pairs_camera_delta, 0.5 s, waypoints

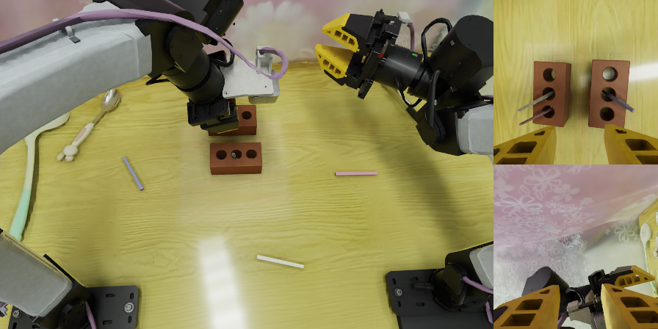R 119 -185 519, -91 -40 11, -14 55 82, 30. L -30 -91 573, 31 23 92, 11 95 -28, 33. Camera 634, 2 -43 -90

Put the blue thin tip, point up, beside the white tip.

R: position x=+0 y=+1 z=+0 rotation rx=+0.0 ry=+0.0 rz=-0.1 grip=+1 | L: position x=+7 y=+62 z=+15 rotation rx=+11.0 ry=-3.9 rz=+4.5 grip=+1
